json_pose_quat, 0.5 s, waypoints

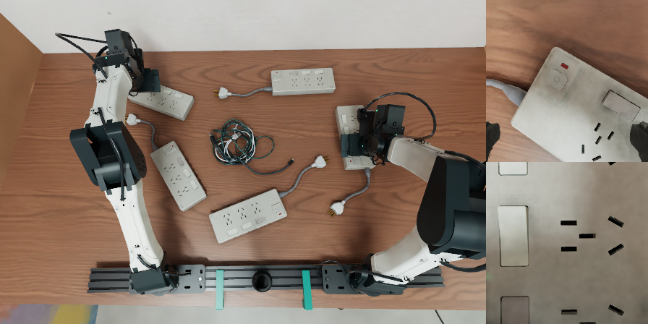R 390 -305 18, 44 -2 -90, 4 -100 4, 87. L 583 386 74, 41 22 -88, 14 -97 -17, 92. Camera 75 31 788, 32 3 -95, 0 -100 -3
{"right": {"position": [0.390, -0.305, 0.018], "rotation": [0.017, 0.974, 0.026, 0.226], "gripper": 0.087}, "left": {"position": [0.583, 0.386, 0.074], "rotation": [0.101, -0.969, -0.050, -0.218], "gripper": 0.092}}

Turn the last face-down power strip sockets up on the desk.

{"right": {"position": [0.388, -0.305, 0.013], "rotation": [0.022, 0.974, 0.025, 0.224], "gripper": 0.074}, "left": {"position": [0.584, 0.385, 0.073], "rotation": [0.104, -0.969, -0.052, -0.217]}}
